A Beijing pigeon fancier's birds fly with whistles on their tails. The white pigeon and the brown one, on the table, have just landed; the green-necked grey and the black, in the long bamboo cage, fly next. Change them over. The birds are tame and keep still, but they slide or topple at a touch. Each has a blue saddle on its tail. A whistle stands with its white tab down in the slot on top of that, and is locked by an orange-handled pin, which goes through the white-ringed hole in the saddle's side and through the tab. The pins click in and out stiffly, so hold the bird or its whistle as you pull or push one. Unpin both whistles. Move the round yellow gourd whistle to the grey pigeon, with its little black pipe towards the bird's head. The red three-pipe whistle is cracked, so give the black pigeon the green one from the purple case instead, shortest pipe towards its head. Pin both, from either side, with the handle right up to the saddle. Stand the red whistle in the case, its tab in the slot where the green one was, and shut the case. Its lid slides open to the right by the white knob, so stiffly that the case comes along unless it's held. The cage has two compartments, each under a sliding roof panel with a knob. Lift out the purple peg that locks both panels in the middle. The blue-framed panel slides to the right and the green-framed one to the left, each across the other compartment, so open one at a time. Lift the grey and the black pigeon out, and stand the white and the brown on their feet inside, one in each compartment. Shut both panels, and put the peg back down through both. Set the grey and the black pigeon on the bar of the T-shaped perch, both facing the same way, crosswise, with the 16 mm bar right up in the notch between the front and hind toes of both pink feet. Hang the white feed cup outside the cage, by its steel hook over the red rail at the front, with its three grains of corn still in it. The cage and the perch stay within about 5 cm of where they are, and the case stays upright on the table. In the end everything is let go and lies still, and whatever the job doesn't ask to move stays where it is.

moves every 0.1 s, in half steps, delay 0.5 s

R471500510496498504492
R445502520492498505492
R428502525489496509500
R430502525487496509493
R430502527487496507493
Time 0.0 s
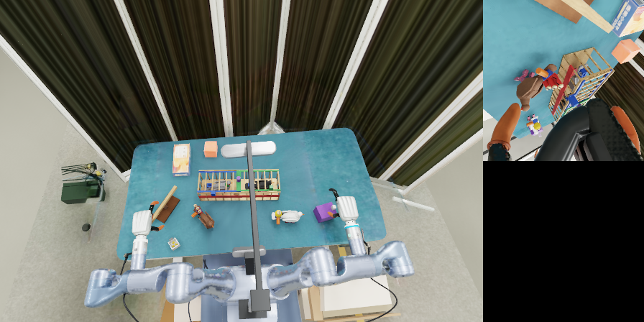C559 R596784365430556543502441581100e621721288 L396787350559563551479452585101e382719273

R430502525487496509500
R430504525489496509492
R428504525489496509492
R426502525487496509500
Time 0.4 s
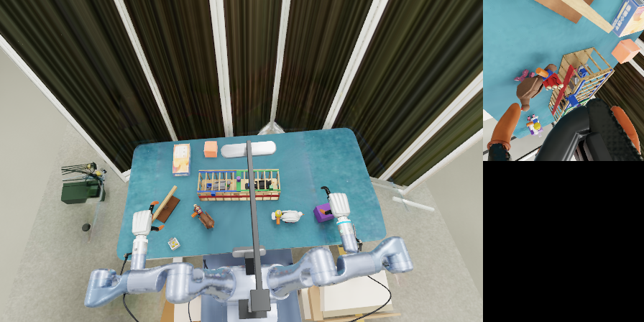C559 R585784369427556539503446584093e620720291 L396787350559563551479452585101e382719273

R426502525487496509493
R426502525487496509492
R426504523487496509500
R426502523489496509493
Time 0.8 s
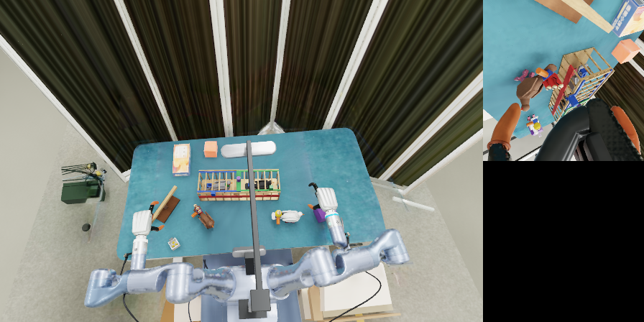C559 R572784374423555533504453588081e619720298 L396787350559563551479452585101e382719273

R426504523489496509493
R426502523487496511500
R424502523487496511493
R424502523489496509492
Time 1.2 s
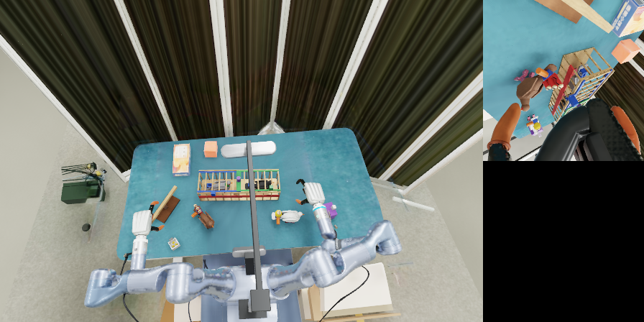C559 R558785379420554527504461592072e616722306 L396787350559563551479452585101e382719273

R424502523487496509500
R426502523487496507493
R426502525489494507492
R426502523489494509500
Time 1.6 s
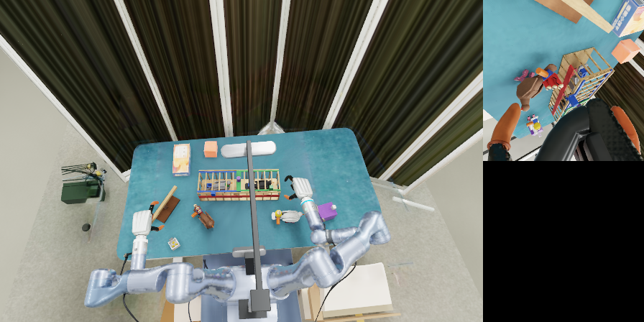C559 R544785384416550521505468595063e611724315 L396787350559563551479452585101e382719273

R426502523487496509493
R424502523487496509493
R424502521489496509500
R426502521489496507492
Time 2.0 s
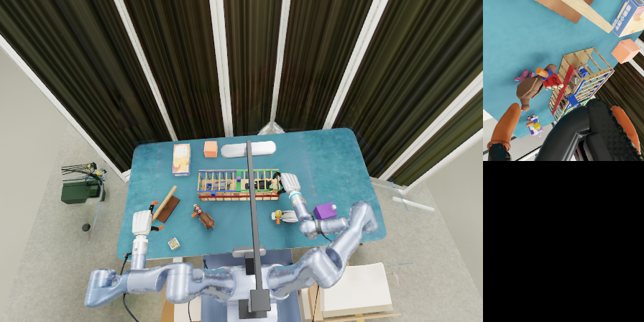C559 R530786390413547515504476597051e603725325 L396787350559563551479452585101e382719273

R426504521487494507492
R426502521487494509500
R426502521487496509500
R429502519489496507500
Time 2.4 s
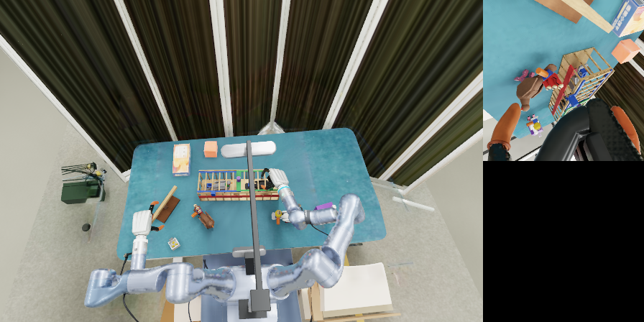C559 R516786395410543510503484599042e594725333 L396787350559563551479452585101e382719273

R437502516491496507500
R451502511492496505500
R468514506494498504500
R478522503
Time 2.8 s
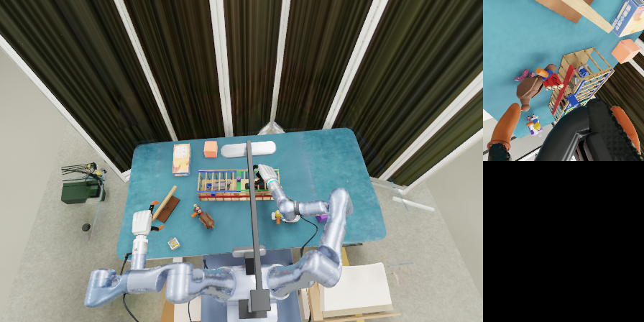C559 R503787400408539505501492600034e585724339 L396787350559563551479452585101e382719273

R484526499
R486518499498498502500
R488514499
R490514499
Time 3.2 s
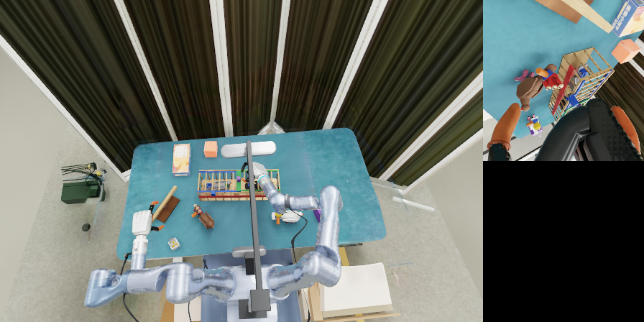C559 R492787404406535501500497600034e577724342 L396787350559563551479452585101e382719273

R490514499
R490514499
R490512499498498502500
R492508497
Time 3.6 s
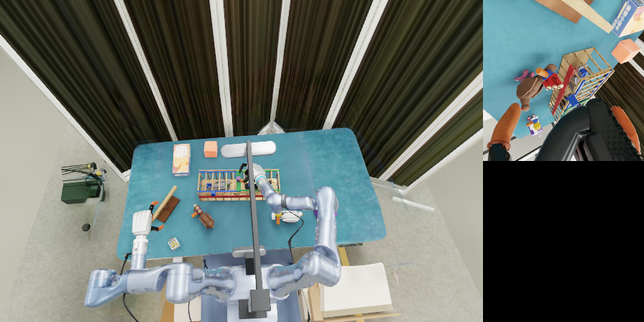C559 R490791404406534501500499600034e574727342 L396787350559563551479452585101e382719273

R496502498
hold
hold
hold
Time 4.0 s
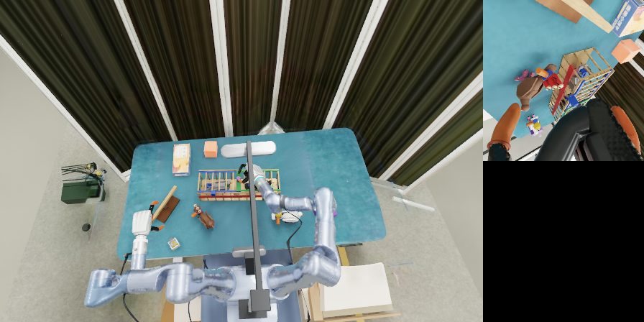C559 R489794405406534500500499600034e573729342 L396787350559563551479452585101e382719273

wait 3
R498516500502500498500
R498532502
R500536500
R502528500
R500516498500500500468
R500508498500500500468
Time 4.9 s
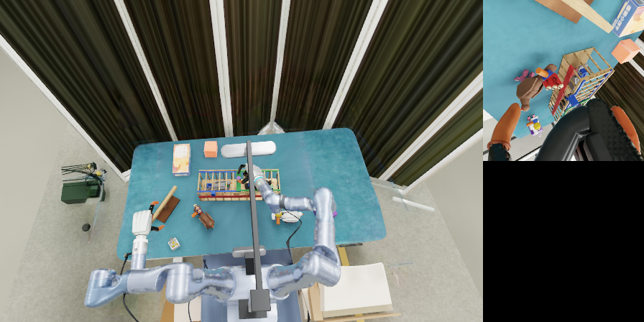C559 R488795405406534499499499600034e573730342 L396787350559563551479452585101e382719273

R500502500500500500485
R502502500500500500485
R502502500500500500485
R502494500
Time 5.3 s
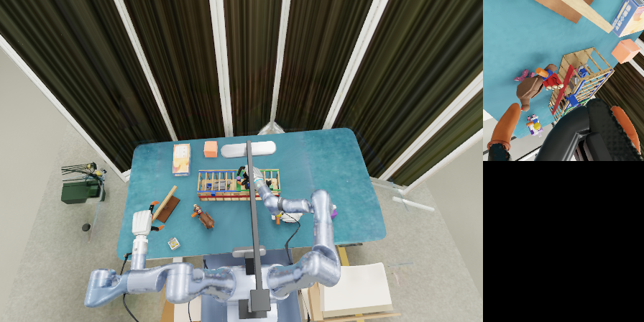C559 R488800405406534500499499600026e572734342 L396787350559563551479452585101e382719273

R502488500
R502480502
R500476502
R500458502
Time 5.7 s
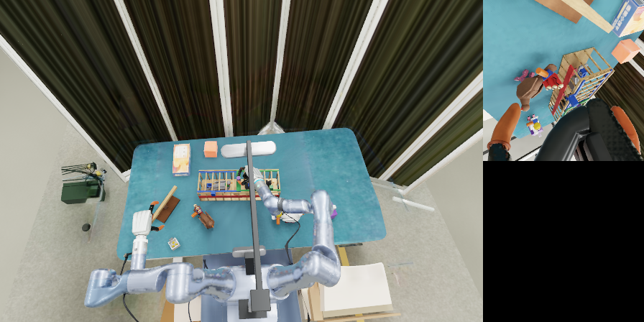C559 R488800405406534500499499600019e572734341 L396787350559563551479452585101e382719273

R502442504
R503458508
R504484506
R504500500
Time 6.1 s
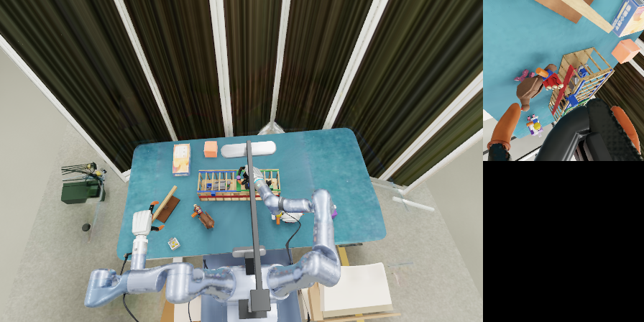C559 R488798404406534499498499600019e572732342 L396787350559563551479452585101e382719273

hold
R504498504
R504498504
R504500504
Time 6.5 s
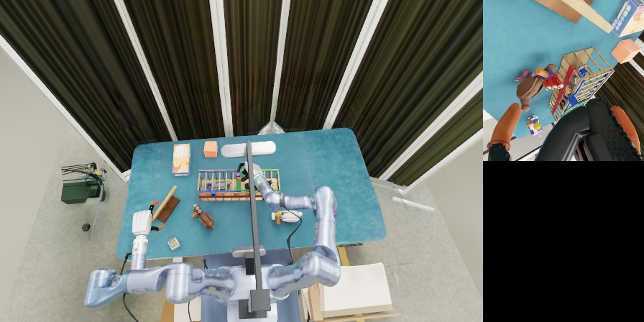C559 R487790404406534499498499600019e573726343 L396787350559563551479452585101e382719273

R504500504
R504500504
hold
hold
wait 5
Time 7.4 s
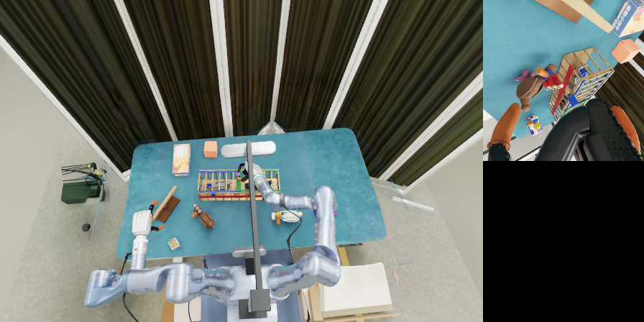C559 R488790405406534499499499600019e573726343 L396787350559563551479452585101e382719273

R515504487506494494490 L525500516496502500486
R532508474513486487490 L552502530492506499486
R542510473515486485490 L564498536492508499494
R544508475517486485490 L562500536492506499488
R542510471517486485490 L564500536492506499487
R542510473515486487490 L562500534490506499494
R540508473515486487490 L562498534490506499487
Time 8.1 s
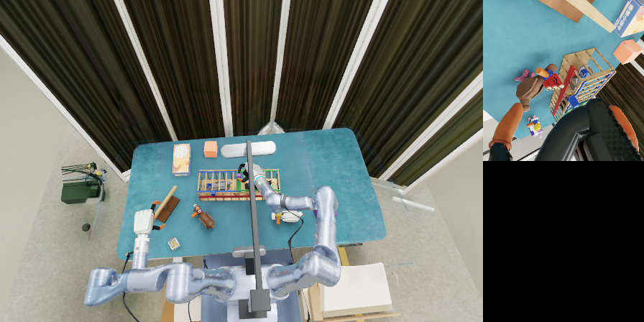C559 R489791403407537497495496600019e575727342 L399787352559564549480453586092e382719274

R540510471515484485490 L564498536492506499487
R538510470515484485490 L564500536492508497495
R542510471515486485490 L564502536490508497488
R540512467515484485490 L564502536490506499487
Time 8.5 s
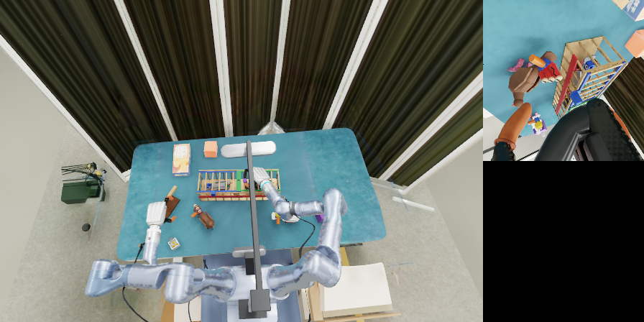C559 R497793397412547493484485598019e583727339 L412788359561567542484459590075e382717281

R540510471515484487490 L566500534490506497495
R540510471515484485490 L568500533490506497488
R538512466513484485490 L568500535492508499487
R538512466513484485490 L568502535492508497495
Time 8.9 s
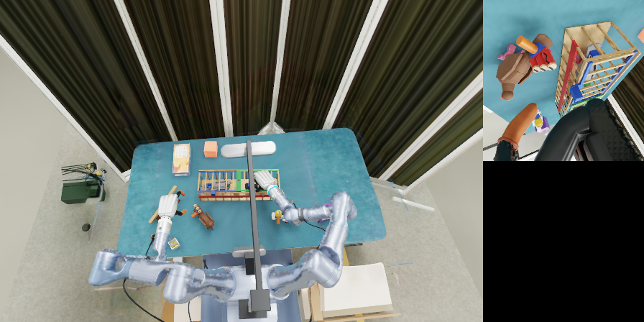C559 R505794391418557489472477593019e590727335 L424788367562570535489464593058e383717289

R538512468513484485490 L566502534490506499500
R538512466515484485490 L566502534490506499500
R538510466515486485490 L568500533490508497500
R547512463517482483490 L545518523494504500500
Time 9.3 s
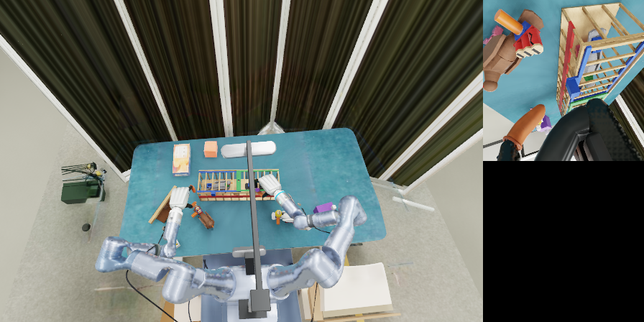C559 R513796386426566488459470586019e597726331 L436788374563572527493470595039e386717299

R555510460521480481490 L525534514496502500500
R563514456524478478490 L514538507
R561514456524478478490 L512528505
R561514458524478478490 L510518503
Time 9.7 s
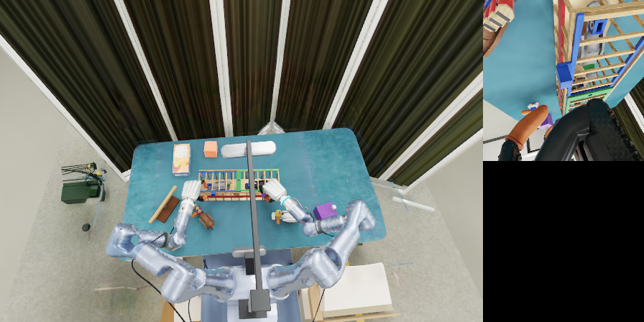C559 R520798379435575488447466578019e603725326 L449788381565574520497477597035e392717309

R559514456521478479490 L508514503
R559514456521478479490 L504506502
R559516456524478478490
R559518456524478478490
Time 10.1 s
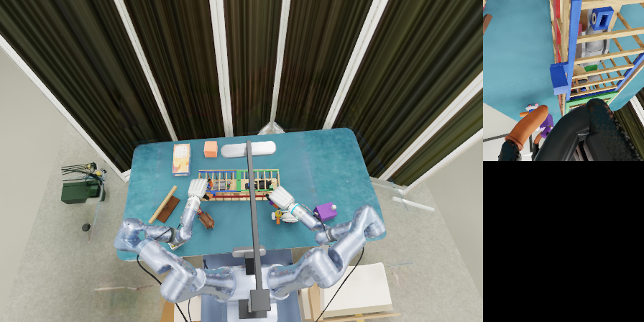C559 R530800371447584491431464563019e608723320 L454793384565574517499479598035e395721314

R557520454521478479490
R536512472513486487490
R536514472513486487490
R546518467519482483490
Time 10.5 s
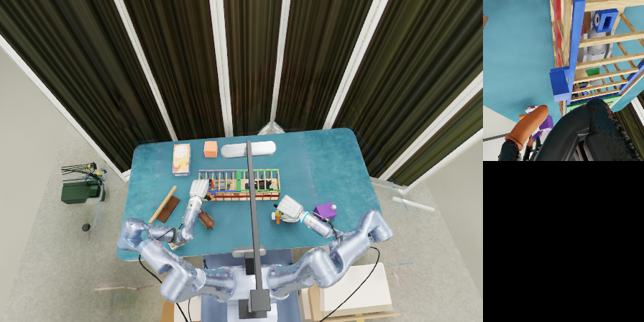C559 R542803362462592498417467545019e612721315 L455796384565574517499479598035e396723315

R536520470511488489490
R530518470513488489490
R542524465519482485490
R536524468511488489490
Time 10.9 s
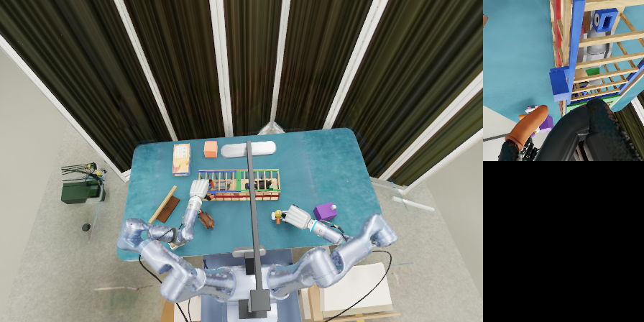C559 R551807355474596507408473529019e614721311 L455796384565574517499479598035e396723315

R530526472511488489490
R538532468517484485490
R536534468513486487490
R532534470513486489490
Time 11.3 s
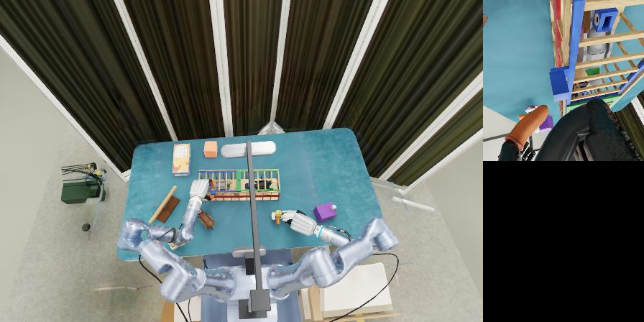C559 R559810349483597516403480516019e615723308 L455796384565574517499479598035e396723315

R534536470515486487490
R534538466513488487490
R517518481506494494490
R507520490502498498490
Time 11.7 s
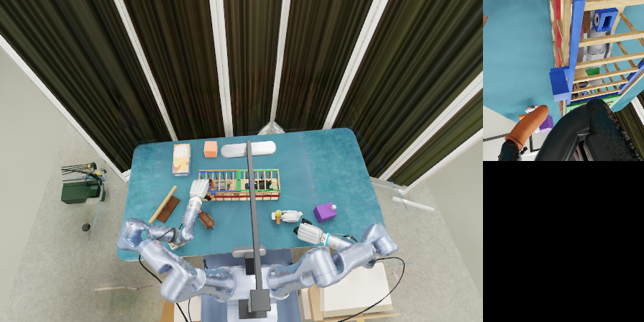C559 R567817343490596525401489504019e616729304 L455796384565574517499479598035e396723315

R504526496
R504530494500498498490
R502522496
R502518496
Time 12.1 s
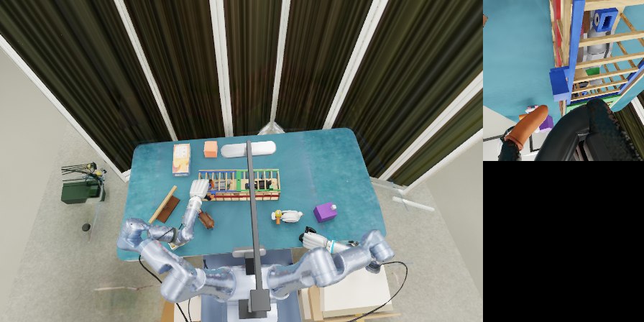C559 R573823338496594533400498494019e615736301 L455796384565574517499479598035e396723315

R502516496502500500490
R502514496
R500514496
R500512498500498500490
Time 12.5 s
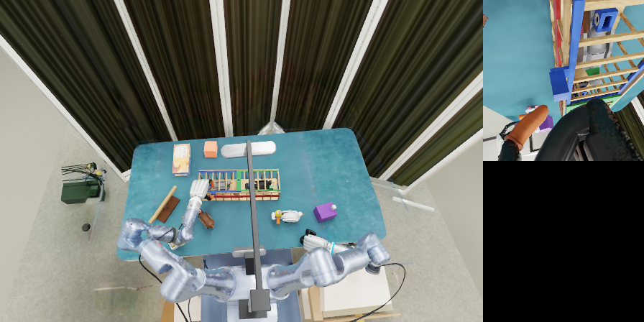C559 R575828337497594534400500493019e613741299 L455796384565574517499479598035e396723315

R502510498
R500506498500500500526
R500502498500502500526
R500502498500502500518
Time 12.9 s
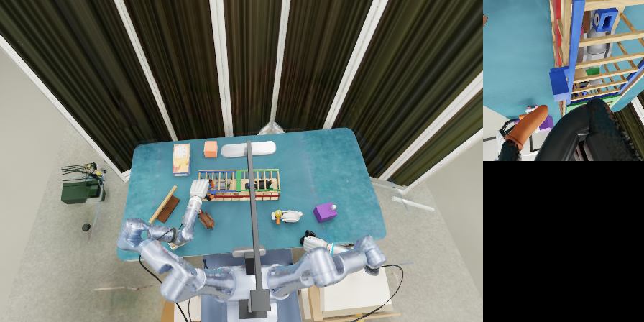C559 R575831337497594535400500492019e612745298 L455796384565574517499479598035e396723315

R504502498500500498505
R504502500
R504502500
R504504500
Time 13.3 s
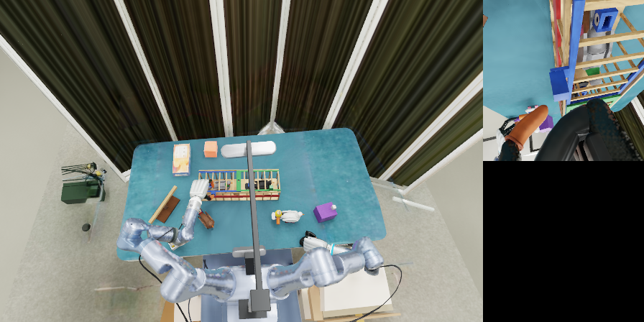C559 R575832337497593536400500491026e611747298 L455796384565574517499479598035e396723315

R504504500
hold
hold
hold
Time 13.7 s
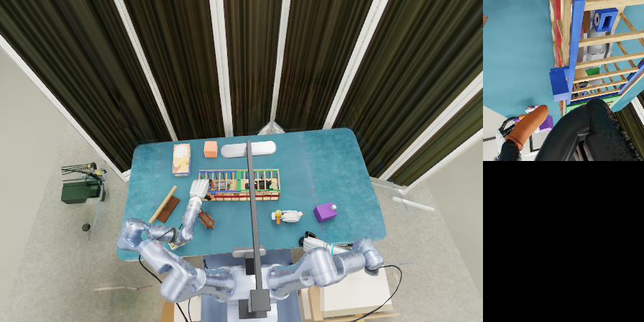C559 R575832336497593536400500491035e611747297 L455796384565574517499479598035e396723315

R502472500 L500520502500502500500
R502442500 L500540502
R506454504 L498534498
R503458516496510500509 L502520498
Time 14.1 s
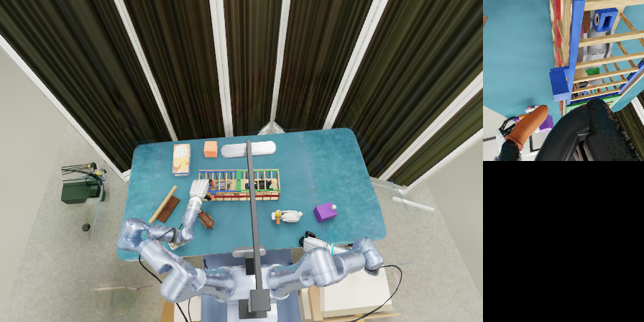C559 R575832336497593536400500491035e611746298 L455796384565574517499479598035e396724315

R494448526494518502509 L500512500
R495434538496522500506 L500516498
R495438542496526500509 L500510498498500502466
R493442546496528502509 L500504498498500502466
R495452540496524502506 L500500500500500500485
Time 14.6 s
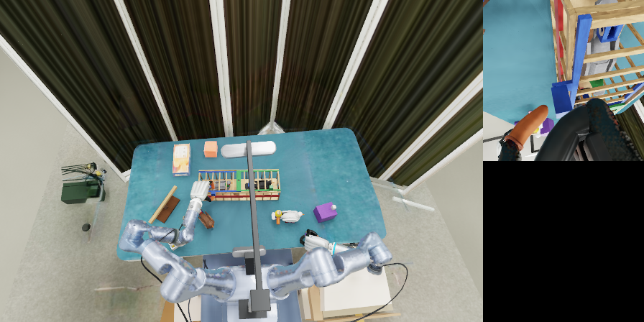C559 R575824337497594535400499492036e615736300 L455801385565574516500479598035e397727315

R493460538494530502509 L498500500500500500485
R489464539492536501509 L498500500500500500485
R485474537490540503511
R490484531490540503509
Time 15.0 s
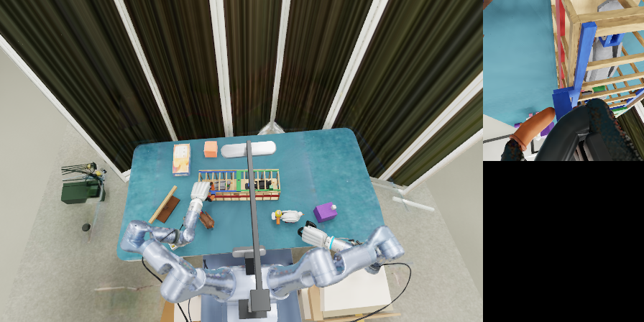C559 R572812343500595532400497508043e618722301 L455803385565574516500479598019e397729315

R488494525488540505512
R488498525488540505509
R485506521487540507511 L506500500
R483510517489540507509 L514500499
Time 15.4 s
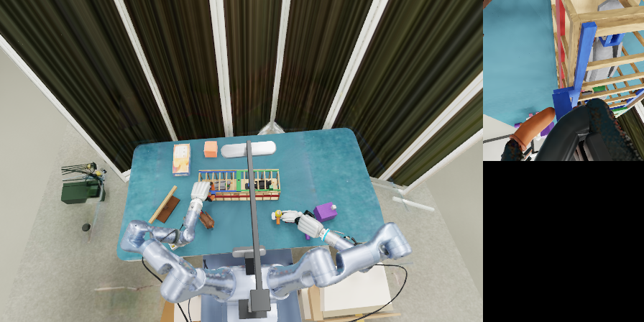C559 R569803351504596528405496530050e618713300 L456803385565574516500479598019e398729315

R481514515487540509507 L536500500
R483512517489542509500 L552500499
R483510517491540509500 L568502501
R481510513491538509500 L574502499
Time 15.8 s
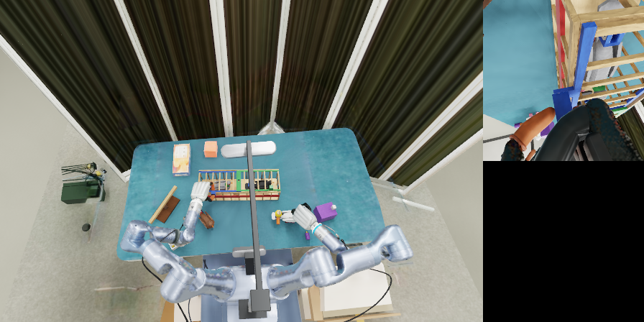C559 R567801358509598520417497555060e619715298 L456803385565574516500479598019e398729315

R487506509494526506500 L554502500
R489506507494524506500 L554502500
R491506509494526504500 L564502498
R487504507494526504500 L564502498
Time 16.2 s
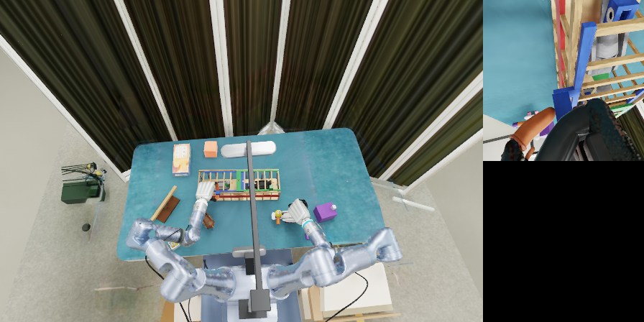C559 R564803361510599511435498576065e617727300 L463803385565574516500479598019e402732318

R488502505494526506500 L566502498
R490504503492528505500 L572502499
R490504503494526504500 L566502498
R488504499494528504500 L564502498
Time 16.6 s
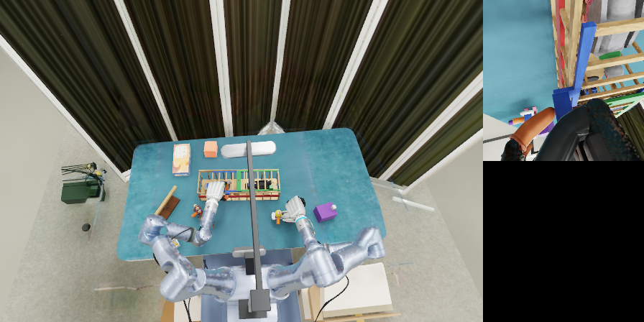C559 R561805364508600505451500587065e611740305 L475803385565574516500479598019e410737323

R488502495494532504500 L568502499
R490500495494526504500 L552502499
R491500489494526504500 L544502499
R493498485494528504500 L542502499
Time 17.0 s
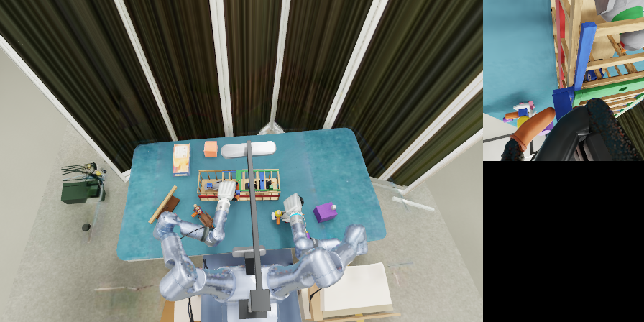C559 R559806365506600499467503594065e602751311 L489803385565574516500479598019e421742327

R489500485494524504500 L534502498
R495512490496516502500 L522502499
R498520494498508502500 L514502499
R500520494498506500500 L510502499e516490507
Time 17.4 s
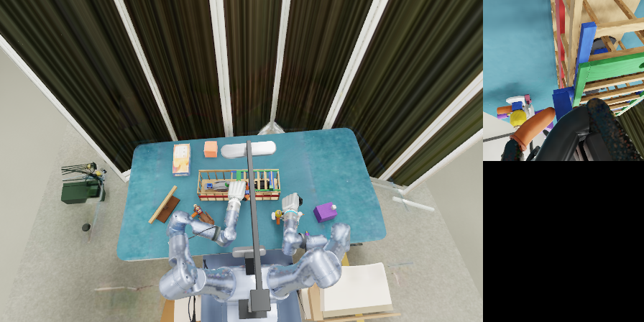C559 R557806364503600495486506599065e590760315 L500803385565574516500479598019e431746330

R498516498 L506502498e515488509
R496514498500502500500 L504502498498500500528
R496512500500502502500 L504502498498502500528
R498514498498504502500 L504502498500502500520
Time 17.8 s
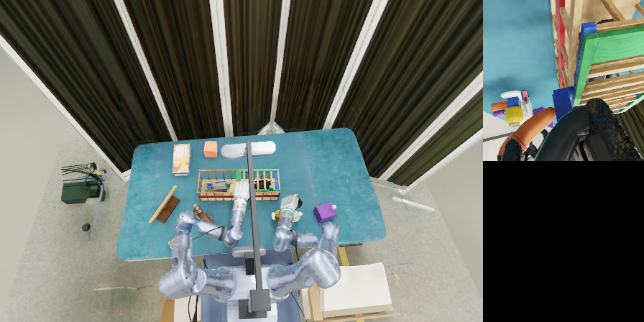C559 R556808362500600491500509600065e581764317 L506803385565574516500479598019e437747330

R498510498 L500500500500500500506
R498510498
R498510500500502500500
R500506500 Le508490507
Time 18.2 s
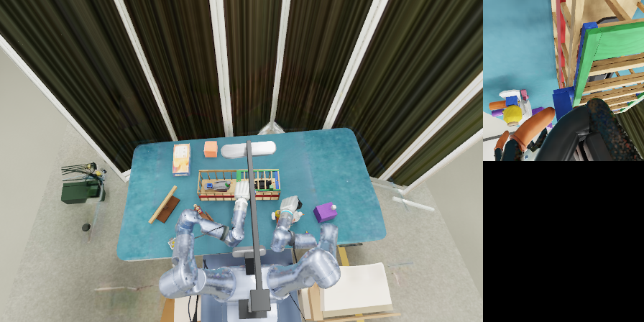C559 R556811361500600491503509600065e580765316 L507803385565574516500480598027e439745331

R498502500 Le508490507
hold
hold
hold
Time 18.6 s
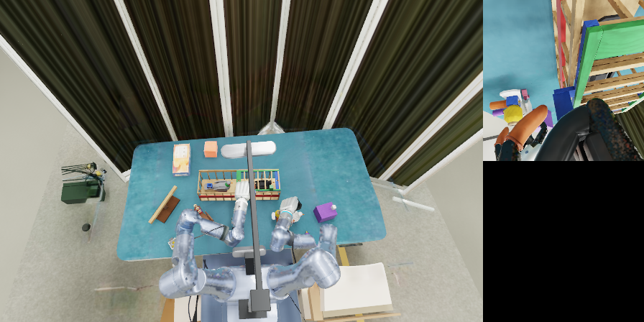C559 R555813361499599490505510599065e580766315 L507803385565574516500480598037e439745331

hold
hold
hold
R498518500 L498470502
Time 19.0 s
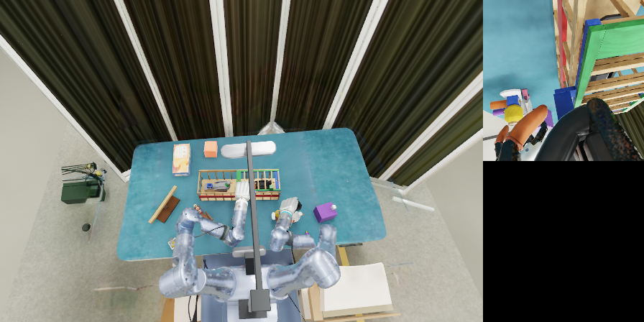C559 R555813361499599490505510599065e579766315 L508803385565574515500480598037e440744332

R496536500 L498440502
R498528496 L498450504
R500516498 L471480514498498506508
R502514500 L444496522493498512508
R502516498e505492508 L438492530493498512506
R502508498500500500460e505490512 L438500530491500511509
R504500500500498498460 L436506530491500511508
R506500500500500500460 L430508531491498511506
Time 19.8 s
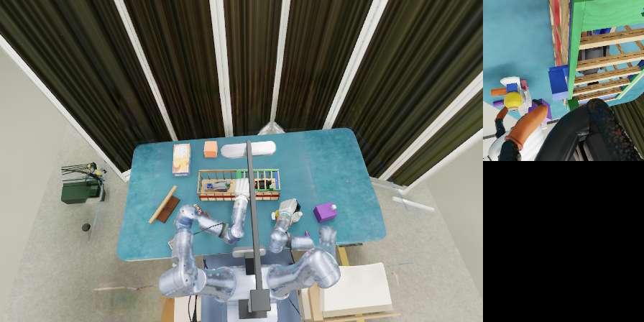C559 R555818361499600490505510599065e579767314 L507795385565575515500480598038e438739334

R504500500500500500460 L432510531491498513509
R504500500500500500460 L430510533491496513508
L430508531491498511506
Re499492514 L430510531491498511509
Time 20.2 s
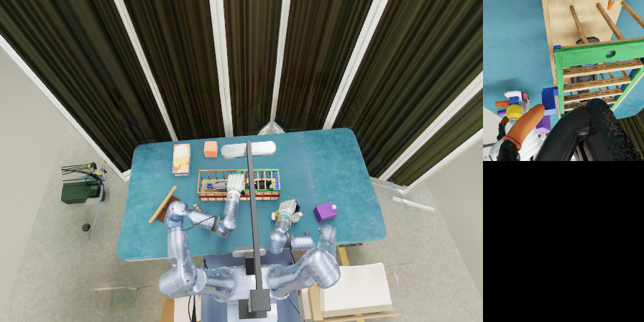C559 R554820361499600490505510599050e579766314 L495795390558580511501486599046e430732335

Re499490516 L430510531491498513508
L432510531491498513506
L450522523495498508500
L469536514498498504500
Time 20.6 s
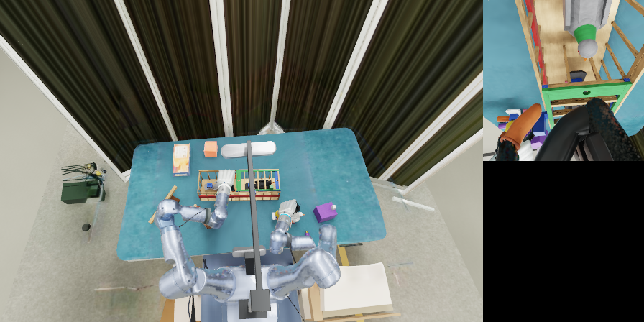C559 R555820361499600490504510599050e580766315 L481797396551586506501493600052e422725334

R502486498 L486540503
R502474498 L492530503498502502500
R504468502 L496518504
R504470502 L498510502
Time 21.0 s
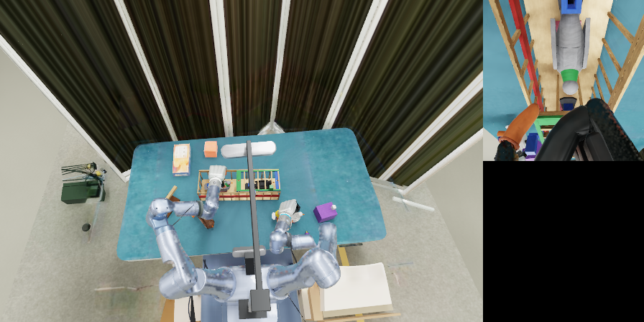C559 R555820361498600491504509599050e580765316 L468800402543590501500498600058e418720333

R504474502e495490516 L500506500
R504478502 L500506500
R504482502 L500506500
R504484500 L500506500
